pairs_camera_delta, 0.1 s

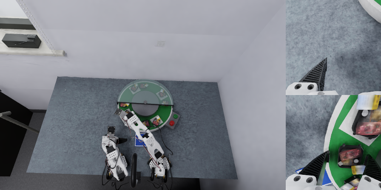R -65 167 962, 0 44 90, 50 -78 39, 58. L -191 235 925, -27 -16 95, 95 9 29, 113. Camera 974, 2 -46 -89

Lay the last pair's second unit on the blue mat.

R: position x=+8 y=-2 z=+3 rotation rx=+0.2 ry=-1.4 rz=-2.5 grip=-7
